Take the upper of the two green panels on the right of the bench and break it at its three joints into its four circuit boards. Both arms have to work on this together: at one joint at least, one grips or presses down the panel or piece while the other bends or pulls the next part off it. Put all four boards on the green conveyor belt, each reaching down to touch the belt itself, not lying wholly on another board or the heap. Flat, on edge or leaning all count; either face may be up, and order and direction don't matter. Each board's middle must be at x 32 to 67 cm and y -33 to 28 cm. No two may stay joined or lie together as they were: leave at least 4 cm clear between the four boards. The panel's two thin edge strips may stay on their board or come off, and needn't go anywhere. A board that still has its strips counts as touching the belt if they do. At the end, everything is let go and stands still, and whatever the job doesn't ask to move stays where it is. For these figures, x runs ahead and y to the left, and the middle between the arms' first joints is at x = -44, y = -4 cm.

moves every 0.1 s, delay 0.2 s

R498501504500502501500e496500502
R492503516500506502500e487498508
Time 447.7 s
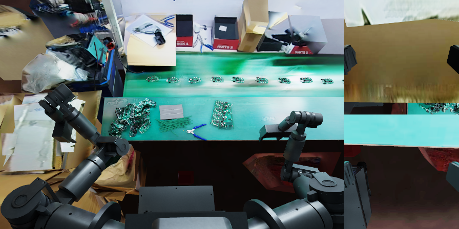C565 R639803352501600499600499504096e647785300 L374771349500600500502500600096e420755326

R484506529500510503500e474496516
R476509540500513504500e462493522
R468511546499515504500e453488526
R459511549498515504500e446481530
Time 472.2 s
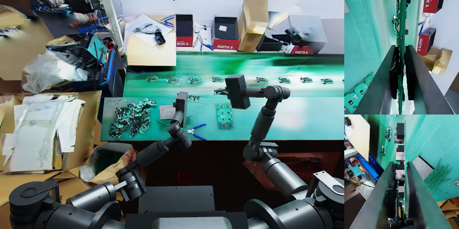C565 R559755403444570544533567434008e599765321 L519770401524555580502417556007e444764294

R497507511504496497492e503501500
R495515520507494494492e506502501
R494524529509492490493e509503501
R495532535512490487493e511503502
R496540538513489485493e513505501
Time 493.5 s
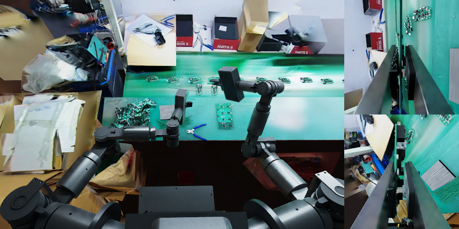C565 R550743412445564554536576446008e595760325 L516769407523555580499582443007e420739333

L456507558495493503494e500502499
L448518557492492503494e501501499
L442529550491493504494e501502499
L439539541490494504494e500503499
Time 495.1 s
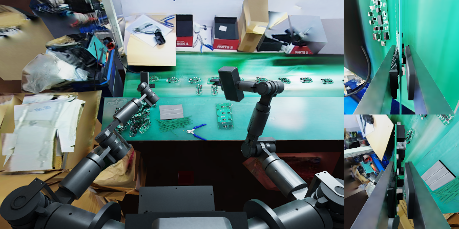C565 R550743412445564554536576446008e595760325 L457808447499583556502556417007e422740332

L500500500500500500524
L500500500500500500508
hold
hold
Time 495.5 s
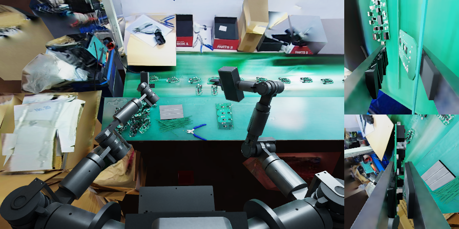C565 R550743412445564554536576446008e595760325 L457808447499583556502556417030e422741332

hold
L500500498
L500500495
L500501491
L500501488
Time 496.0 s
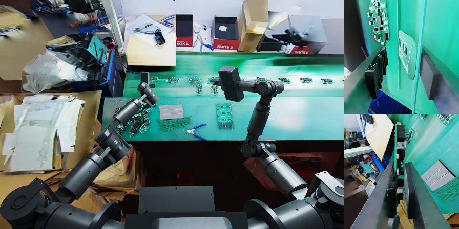C565 R550743412445564554536576446008e595760325 L458808446499583556501556417030e421742332

L499501487
L499501488
L500493486
L500485483
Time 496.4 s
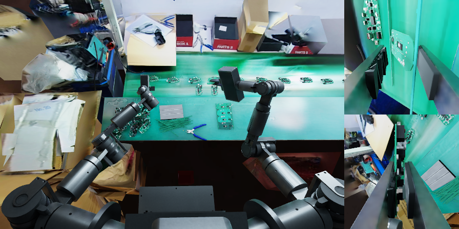C565 R550743412445564554536576446008e595760325 L458808441499583556501556417030e415748330

L501470480
L500459477
L501465483
L501475489
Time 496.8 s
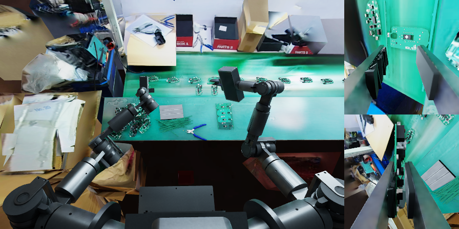C565 R550743412445564554536576446008e595760325 L458798433499583556501556417030e410753329

L500488494
L501498499
hold
hold
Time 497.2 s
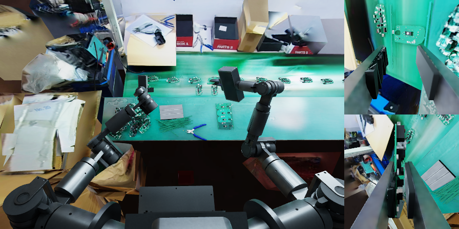C565 R550743412445564554536576446008e595760325 L458789428499583556501556417030e409754329

R499501503e500498501
R497505511501499498493e499498501
R494512520503498496493e497497501
R491519528504498495493e495498499
R489526534505497493493e494497499
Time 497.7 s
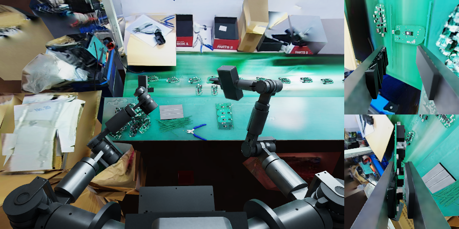C565 R549745416446564554538576448008e595759325 L458789428499583556501556417030e409754329

R486534536506496491493e493497499
R484541536507495489493e493497498
R482546535508494487493e492497498
R479552532509492485493e492496498
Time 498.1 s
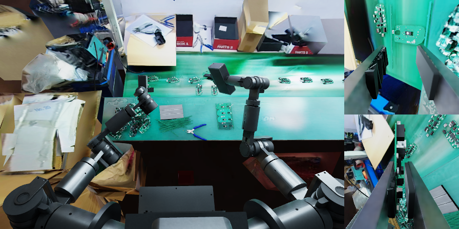C565 R544758431451565558550576458008e592758325 L458789428499583556501556417030e409754329

R477554525509490484493e491496498
R475555518509490483493e491496498
R473556511509488483493e492496498
R472553504509487484493e492496498
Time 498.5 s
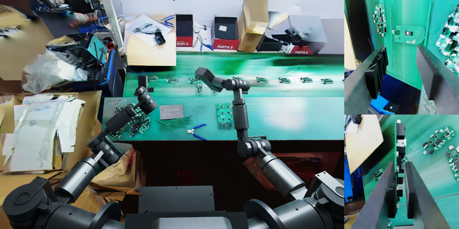C565 R535781445459566562572566477008e588756324 L458789428499583556501556417030e409754329

R472549498509487485493e492497498
R473542494508487486493e493496499
R475536491507489488493e494496500
R479526492506491490493e495497499
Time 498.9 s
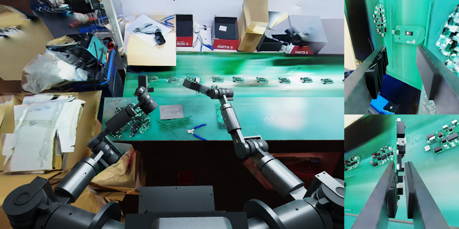C565 R523803447463566565588548502007e585755323 L458789428499583556501556417030e409754329

R484520491504492493493e497497500
R491510495503495497493e498500499
R497504498e499500500
hold
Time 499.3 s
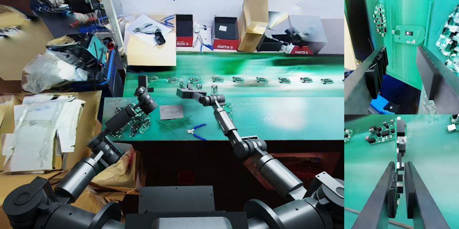C565 R515814444463565566592535518007e583753323 L458789428499583556501556417030e409754329

hold
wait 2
R500500500500500500523
R500500500500500500523
R500500500500500500508
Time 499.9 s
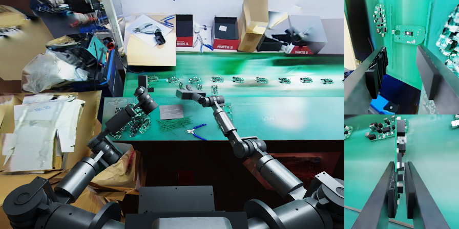C565 R515814443462565566592535518014e583754323 L458789428499583556501556417030e409754329

hold
hold
hold
R502496496
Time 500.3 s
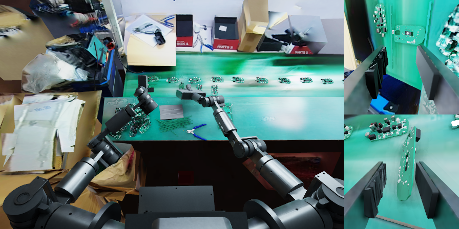C565 R515814443462565566592535518030e583754322 L458789428499583556501556417030e409754329

R504492491
R507486485
R510482480
R513476479
R516468480
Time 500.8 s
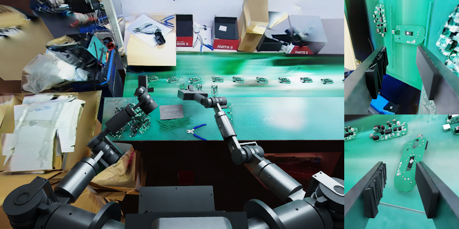C565 R518809438462565566592535518030e581760315 L458789428499583556501556417030e409754329

R512476483
R510480490
R505490495
R501498499
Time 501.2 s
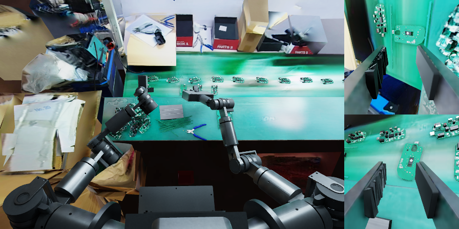C565 R524798431462565566592535518030e580766307 L458789428499583556501556417030e409754329

Re504502502
hold
hold
hold
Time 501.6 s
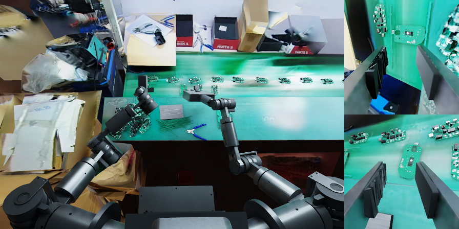C565 R524796430462565566592535519030e580767306 L458789428499583556501556417030e409754329

hold
hold
hold
hold
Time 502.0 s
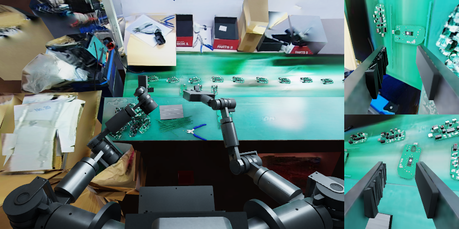C565 R524796430462565566592535519030e580767306 L458789428499583556501556417030e409754329

hold
hold
hold
hold
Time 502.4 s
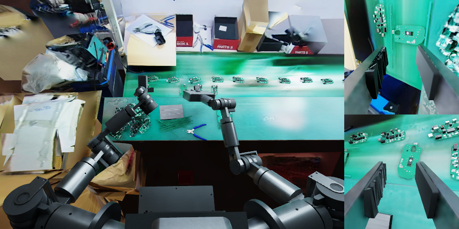C565 R524796430462565566592535519030e580767306 L458789428499583556501556417030e409754329

hold
hold
hold
hold
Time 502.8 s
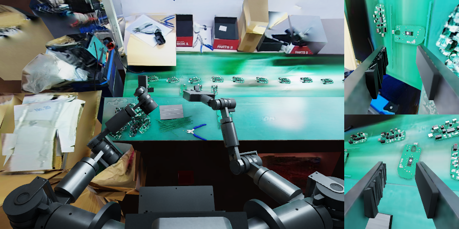C565 R524796430462565566592535519030e580767306 L458789428499583556501556417030e409754329

done
